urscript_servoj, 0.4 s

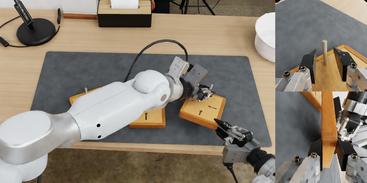R joints 12 18 -83 106 1 6 24, 554 -207 69, 81 54 -22, 35 -15 92, 21. L joints -17 -82 67 -53 -92 22 6, 699 -212 46, 43 -70 -57, -76 -62 18, 30. Camera 78 17 841, 61 2 -79, 3 -100 0
servoj([0.2133, 0.3065, -1.4485, 1.8485, 0.0201, 0.1040, 0.4166]) # right
rq_move(202) # right
servoj([-0.2886, -1.4388, 1.1637, -0.9262, -1.6023, 0.3875, 0.1105]) # left
rq_move(180) # left

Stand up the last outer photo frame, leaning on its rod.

rq_move(221) # right
servoj([-0.3232, -1.3148, 1.1468, -1.0926, -1.6236, 0.4126, 0.0695]) # left
